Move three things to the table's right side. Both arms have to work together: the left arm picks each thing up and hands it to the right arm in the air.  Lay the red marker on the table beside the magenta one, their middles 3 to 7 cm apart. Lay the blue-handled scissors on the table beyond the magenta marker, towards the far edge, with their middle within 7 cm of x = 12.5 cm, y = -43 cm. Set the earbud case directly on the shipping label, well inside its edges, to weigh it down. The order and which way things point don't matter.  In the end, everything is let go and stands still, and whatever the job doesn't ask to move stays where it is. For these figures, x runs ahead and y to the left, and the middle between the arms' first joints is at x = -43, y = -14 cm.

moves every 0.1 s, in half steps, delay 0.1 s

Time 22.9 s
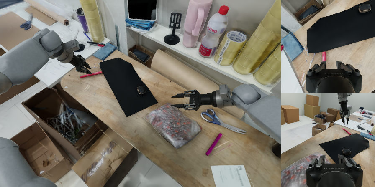C555 R530668354414545523516481597041e611595258 L421680414524593528525522406032e385591306

L453538541491488530500
L466548528494492519500
L477548519496494510500
L488538510
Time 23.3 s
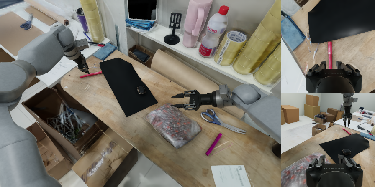C555 R530668354414545523516481597041e611595258 L415690419508597524527521406032e398592315

L496524507
L500508506
hold
hold
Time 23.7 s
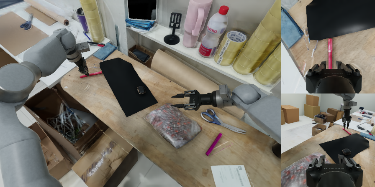C555 R530668354414545523516481597041e611595258 L414693420508597523527520406032e400595317

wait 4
L499506501
L500512503
L499510501
L500510503
